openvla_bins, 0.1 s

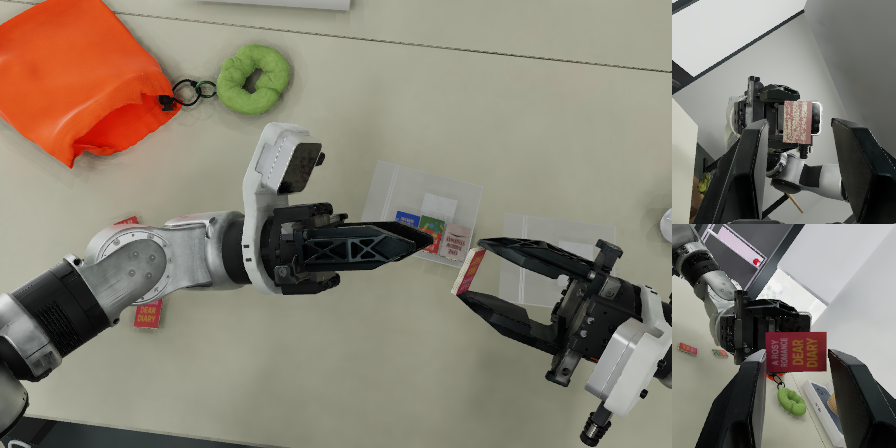R 94 32 530, -94 -35 -5, 35 -89 -31, 31. L 47 9 543, 89 -7 -44, -44 10 -89, 34. Camera 689, 0 -36 -93

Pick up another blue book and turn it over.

132 129 131 121 135 127 62 124 127 132 127 114 122 110
